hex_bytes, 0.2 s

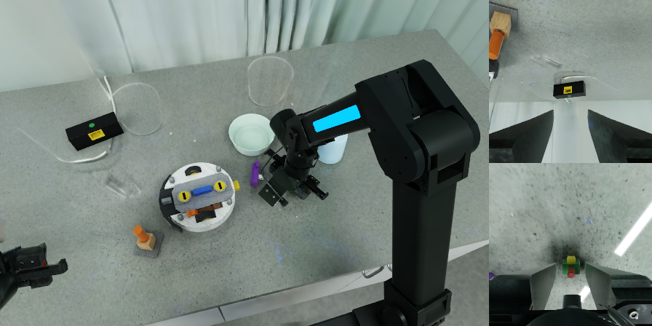R 123 700 354, 0 100 0, 70 0 -71, 35. L -335 500 138, -12 71 70, -98 0 -17, 36. Camera 713, 1 85 52, 100 -1 0

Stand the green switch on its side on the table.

8008007F180080080091B8008008008008008008FB
